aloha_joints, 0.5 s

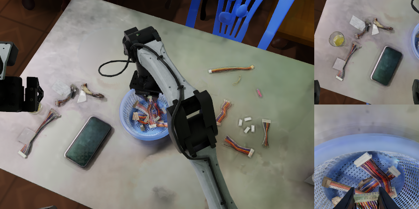R joints 29 148 139 -91 -1 40, 395 -6 55, -16 -7 -99, -18 -98 9, 25. L joints 13 76 98 -85 7 12, 268 273 318, 46 -1 -89, 0 -100 2, 98. Camera 0 -42 872, 42 2 -91, 4 -100 0
[0.235, 1.328, 1.707, -1.483, 0.121, 0.202, 1.00, 0.509, 2.580, 2.427, -1.588, -0.018, 0.693, 0.25]

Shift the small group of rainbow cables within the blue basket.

[0.235, 1.328, 1.707, -1.483, 0.121, 0.202, 1.00, 0.559, 2.580, 2.455, -1.581, 0.057, 0.270, 0.18]
